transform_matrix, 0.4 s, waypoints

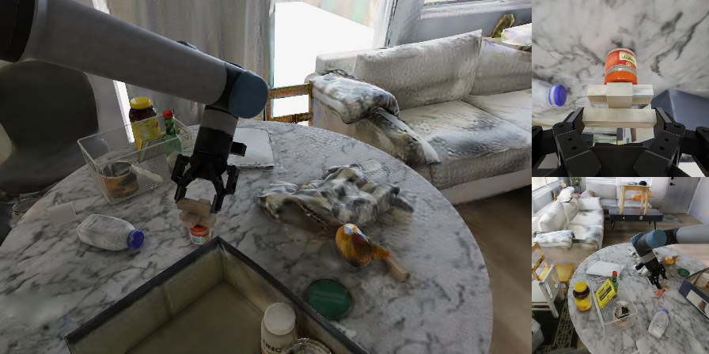R 528 -64 94, -67 -18 -71, 26 -97 1, 74. Camera 143 -511 572, 66 47 -58, 58 -82 0
matrix: 0.692 0.257 -0.675 0.528 0.179 -0.967 -0.184 -0.064 -0.699 0.006 -0.715 0.094; gripper: 0.074

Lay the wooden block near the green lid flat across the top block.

matrix: 0.686 0.257 -0.681 0.528 0.183 -0.967 -0.180 -0.064 -0.705 -0.001 -0.710 0.094; gripper: 0.085
